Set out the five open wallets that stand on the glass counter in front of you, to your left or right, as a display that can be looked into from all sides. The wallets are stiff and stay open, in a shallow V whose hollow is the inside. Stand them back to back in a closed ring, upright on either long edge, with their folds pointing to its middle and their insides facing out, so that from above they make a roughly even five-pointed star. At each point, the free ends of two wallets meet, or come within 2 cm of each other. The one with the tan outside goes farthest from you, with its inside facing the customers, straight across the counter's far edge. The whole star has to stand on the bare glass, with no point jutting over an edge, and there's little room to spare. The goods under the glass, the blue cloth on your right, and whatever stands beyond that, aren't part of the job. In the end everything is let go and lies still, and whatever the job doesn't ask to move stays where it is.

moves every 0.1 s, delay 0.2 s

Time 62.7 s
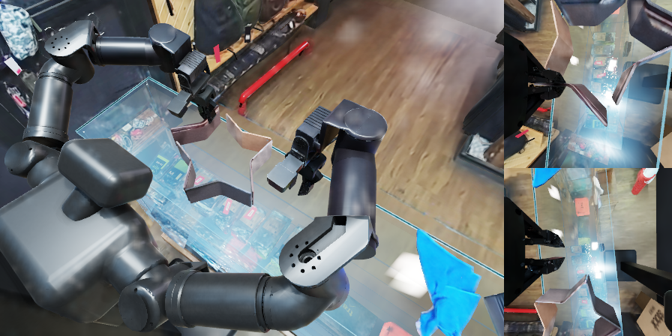C558 R533681347499600500424499565025e527616275 L463703430507599512413501550005e378631419

hold
hold
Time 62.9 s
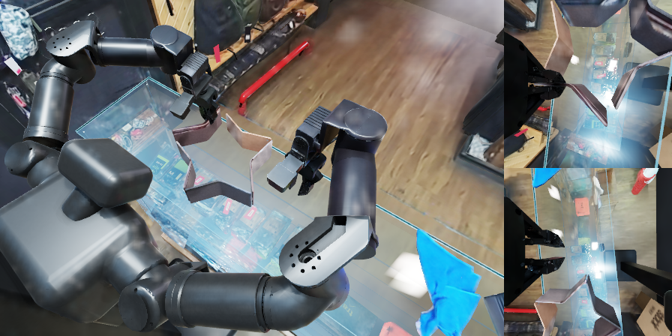C558 R533681347499600500424499565025e527616275 L464703429507599512413500549005e378631419

hold
L502500498
L504499495500499500496
L507501491
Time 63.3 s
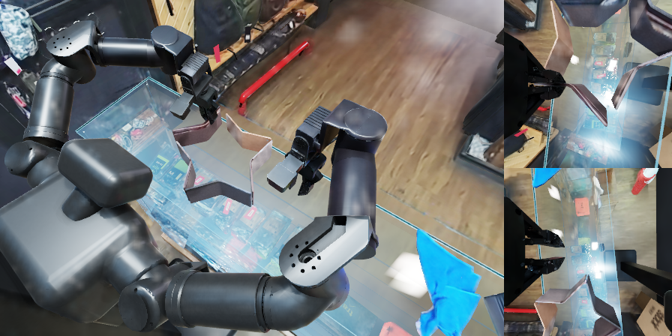C558 R533681347499600500424499565025e527616275 L464703429507599512413500549005e379631419

L509503488
L508509489
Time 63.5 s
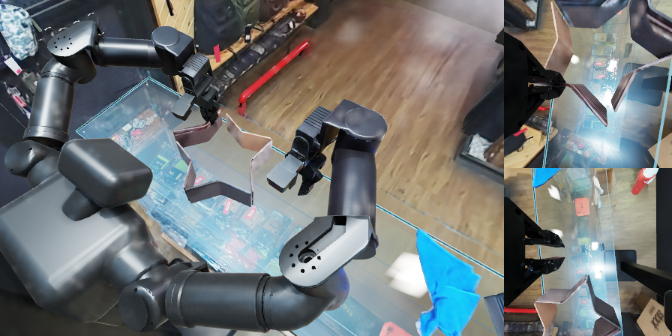C558 R533681347499600500424499565025e527616275 L465703428507599512412500548005e379631419

L506514491
L502512495
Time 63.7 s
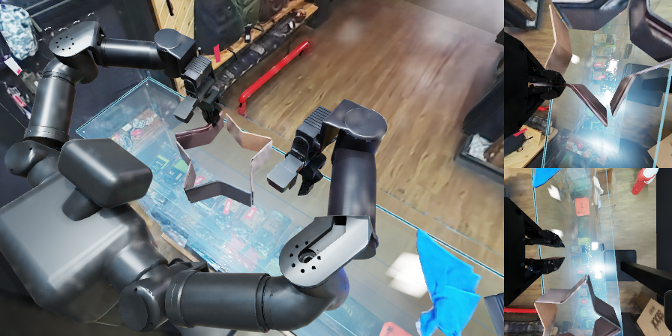C558 R533681347499600500424499565025e527616275 L467704426507599512412500548005e381631419

L500507498
L500503500500499500522
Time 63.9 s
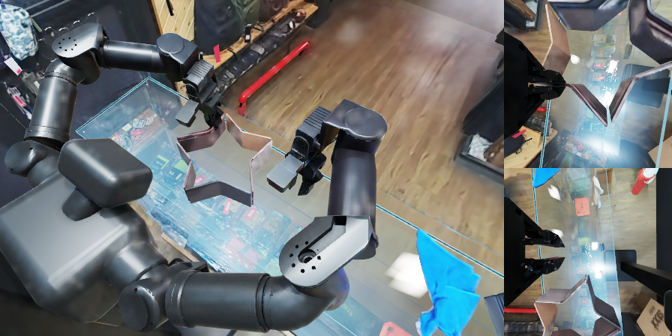C558 R533681347499600500424499565025e527616275 L468707425507599512412500548005e382632419

L500502500500499500522
L500501499500500500518
